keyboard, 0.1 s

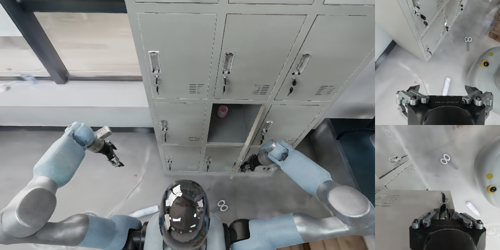R 306 1113 481, -33 93 16, -45 -1 -89, 17. L -334 988 477, 26 96 14, 50 -1 -86, 103. Camera 1778, 0 83 56, 100 0 0

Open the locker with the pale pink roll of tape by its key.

R> d6 s2 q2 x17
